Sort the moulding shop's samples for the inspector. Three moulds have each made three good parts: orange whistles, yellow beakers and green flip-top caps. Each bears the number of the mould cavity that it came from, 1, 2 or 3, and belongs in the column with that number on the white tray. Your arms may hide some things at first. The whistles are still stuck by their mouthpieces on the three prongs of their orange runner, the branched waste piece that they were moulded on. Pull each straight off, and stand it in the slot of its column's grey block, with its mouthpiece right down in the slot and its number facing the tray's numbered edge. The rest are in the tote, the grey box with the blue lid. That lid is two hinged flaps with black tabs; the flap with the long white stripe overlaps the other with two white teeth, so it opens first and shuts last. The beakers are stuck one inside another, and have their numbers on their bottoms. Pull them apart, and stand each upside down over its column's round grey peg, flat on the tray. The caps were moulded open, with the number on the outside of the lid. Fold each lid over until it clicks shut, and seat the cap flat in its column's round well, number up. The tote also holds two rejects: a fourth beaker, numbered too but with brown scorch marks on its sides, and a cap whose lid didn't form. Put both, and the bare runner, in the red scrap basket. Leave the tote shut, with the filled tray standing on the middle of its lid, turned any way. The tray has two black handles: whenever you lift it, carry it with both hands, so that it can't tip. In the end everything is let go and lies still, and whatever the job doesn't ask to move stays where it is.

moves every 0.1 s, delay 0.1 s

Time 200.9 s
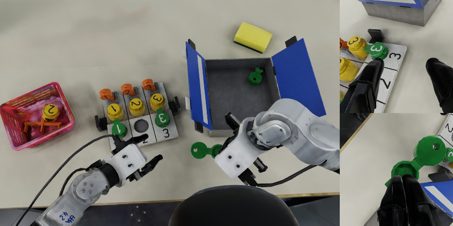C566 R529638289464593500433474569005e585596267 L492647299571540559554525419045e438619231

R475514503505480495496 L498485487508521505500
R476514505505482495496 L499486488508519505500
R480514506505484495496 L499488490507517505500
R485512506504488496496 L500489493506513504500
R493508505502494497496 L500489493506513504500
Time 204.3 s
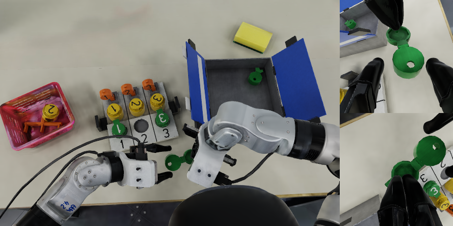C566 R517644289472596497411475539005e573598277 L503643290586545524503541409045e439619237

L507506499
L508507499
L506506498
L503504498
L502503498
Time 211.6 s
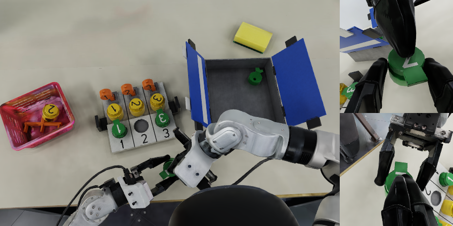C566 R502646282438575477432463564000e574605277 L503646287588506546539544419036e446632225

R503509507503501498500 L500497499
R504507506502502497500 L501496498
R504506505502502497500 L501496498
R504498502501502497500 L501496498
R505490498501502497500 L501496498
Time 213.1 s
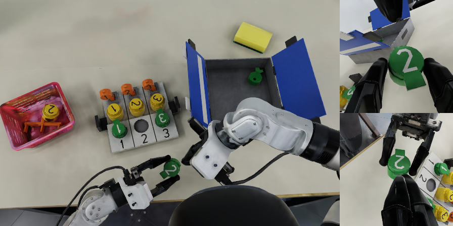C566 R510638284439576479432463563000e579601274 L503645287589505546539544419036e446632225

hold
hold
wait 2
R507500507500508502514 L496501506496494498490
R513499513499516504508 L493502513493487497490
R516499517498521506508 L491501517491482496490
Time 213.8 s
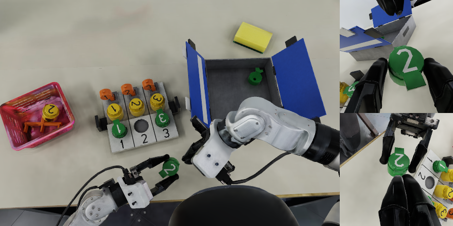C566 R512638287436576485438461569009e581601272 L502647289585506552545541421036e446632224

R515498516497522507500 L492499517491481495490
R516498517497522507509 L491500517491480495490
R516498517497522507507 L491500517491481495490
R515499517498522507510 L491501517491481496490
R516500517498522507507 L491501517490481496490
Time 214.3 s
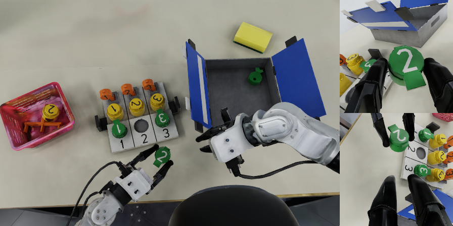C566 R519637294428570504465459585019e587600265 L497647296569509572567529432036e447633221

R516502517498522507510 L491502516490481496490
R516503518497522508507 L491502516490481496490
R516504519497522508510 L491502516491481496490
R517504520498523507507 L492501516491481496490
R518505520498523506510 L492502515490482496490
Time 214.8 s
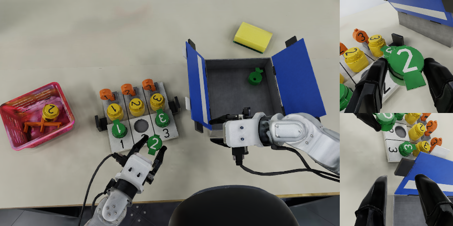C566 R525638302427562526499461592035e591600260 L491649303544517588587516453036e451637221

R518507520497523506507 L492502515490482496490
R517508520497523507507 L491503515490482496490
R518508521498524507505 L492503514490482496490
R520508521498524506500 L491503514490482496490
R520509520497523506500 L492503514490482497490
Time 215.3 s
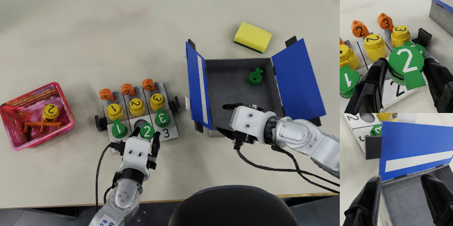C566 R531641311434557549534465587046e592601258 L486650309518528594598504480036e457643227

R519510521497523506500e500512500 L492504514490482497490
R518511520497523507500e500514501 L491505513490482497490
R519509522498524506500 L491508512490483497490
R520507522499524506500 L492509512491484498490
R520510521498524506500 L496517508494490499490
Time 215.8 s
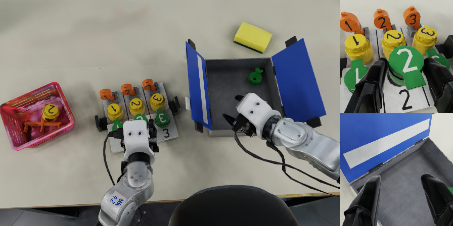C566 R538645321448554567565473571047e592606258 L481652315493540591600497509036e468648236

R520511520498523506500 L499523504496495500490
R520511520498523506500 L501515502
R521511520498524505500 L506505502
R521511519497524505500 L507498501
R521511519497524505500 L507498501
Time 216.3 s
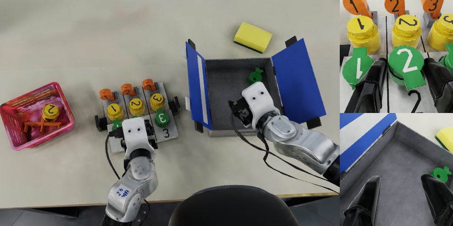C566 R544649330469552580587482546047e589611261 L478659316485545588598497518036e471648238

R522511519498524506500 L507497501
R521510520498523506500 L507497501
R522508520499523506500 L506497501
R522508519498524505500 L504497501
R521504520499524505500 L502498501
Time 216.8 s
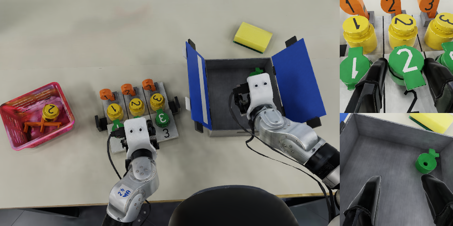C566 R550655339493555583599492514047e584617266 L480659316486545588599497517036e471649238

R520504520499523505500
R516502513500516503500
R515502511500514503500
R514501511500514503500
R512501512500514503500
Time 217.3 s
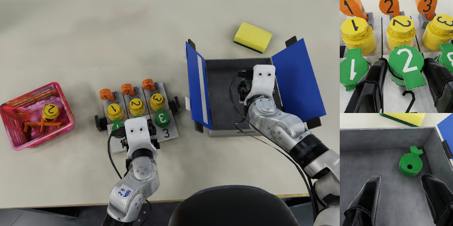C566 R556657346512557581599499487047e577621270 L480658316487545588599497516036e471649238

R510499508501510501500
R509499506501508501500
R507499507501507501500
R506499508500508502500
R507499507500508501500
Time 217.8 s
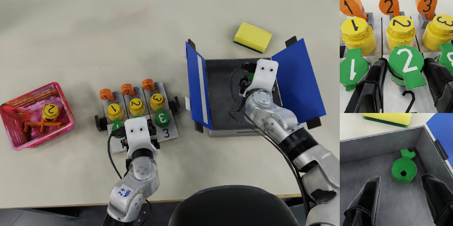C566 R559658350521558578596502472047e572622273 L480658316487545588599497516036e471649238

R508500507500508501500
R507500506500507501500
R505498504501504500500
R503497502
R500496502
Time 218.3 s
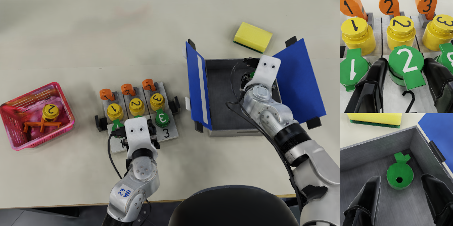C566 R561659352527560575593505463047e569622275 L480658316487545588599497516036e471648238

R500497502
R500497501
R500497501
R499498501
hold
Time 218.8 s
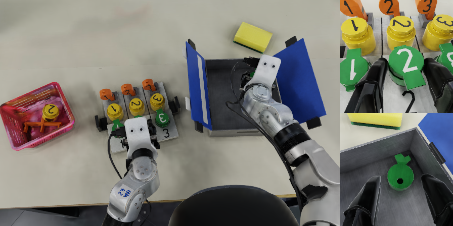C566 R561659352527560576593505463047e569622275 L480658316487545588599497516036e471649238

hold
hold
hold
R503506503 L501502500502500501490
R505512505 L502504501504500501490
R505514507 L501506500503500501490
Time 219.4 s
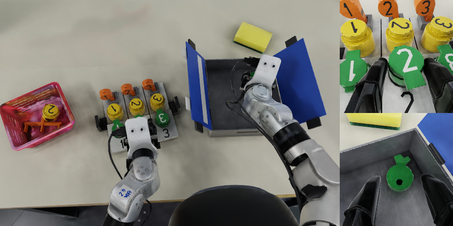C566 R562660353527559576593505463047e568622275 L480658317487543589599497516036e471649238

R504514507 L499505499
R504511505 L499507499
R504510504 L498510499
R502506502 L498513499
R501503501 L499514498
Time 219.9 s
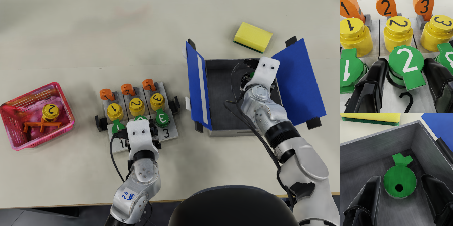C566 R563665355528559576592505462047e563622277 L481660317487540591599497516036e471649236

L499511498
L499507498
L500506498
L499506498
R499500500500500499460 L499506497
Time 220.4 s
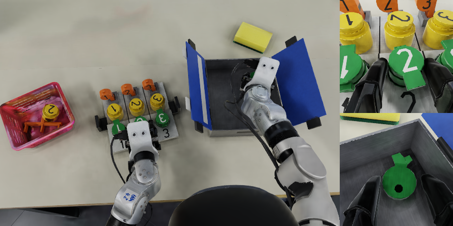C566 R563665355528559576593505462047e562622277 L480661317486540591599497516036e471649236

R499500500500500499460 L500506497
R499500500500500500465 L500503498
R499500500500500500465 L500503499
R499500500500500500465 L500503499
L500503499
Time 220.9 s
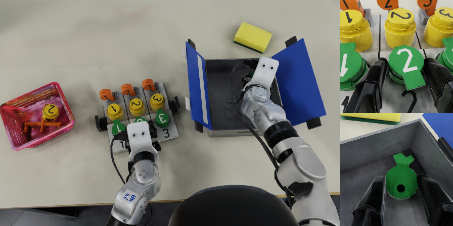C566 R563665355528559576593504463036e562622277 L480662317486540591599497516036e471649235

hold
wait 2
R500494500
R500489500
R499488500
R499493499
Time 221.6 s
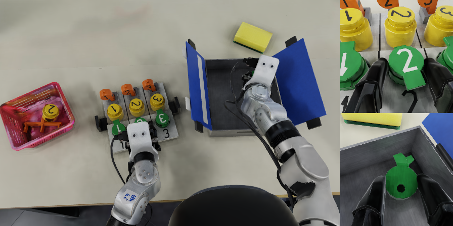C566 R563663355528558576593503463036e563622277 L480662317486541590599497516036e471649235

R499494499
R500493499
R502492499
R501492500
R500491500
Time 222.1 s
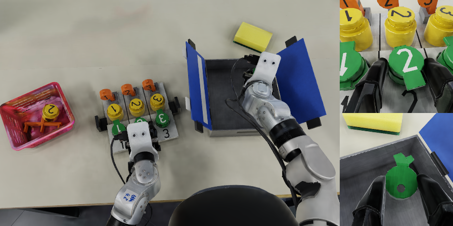C566 R563659355528558576593503464036e565621277 L480662317486541590599497516036e471649235

R500494500
R501497500
hold
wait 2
R492494489503494501490 L500500500500500500514
R484488479507487499490 L500500500500500500509
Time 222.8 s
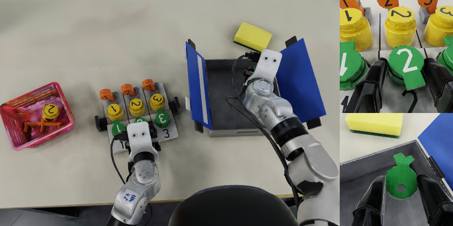C566 R563658355528558577593503464036e567620276 L480662317486541590599497516036e471649235

R472483472511481498490 L500500500500500500507
R465481472512480498490 L500496501
R468480471513480497490 L501485497
R471482469513480496490 L501475493
R474483466513480496490 L502472490499505497500
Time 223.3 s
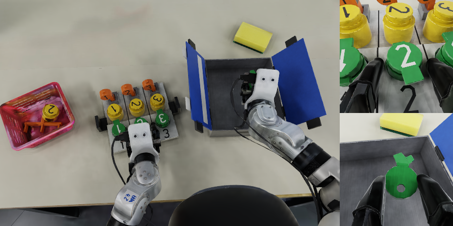C566 R554652342509546588599502489036e581622266 L481662315487542590599498515045e471649235

R474484465513480497490 L502475490498509495500
R481488477509486499490 L502484494498508496500
R482489476509486499490 L503487495498510495500
R482490471510485497490 L504487494496514493500
R487493476508488497490 L503487496498511494500
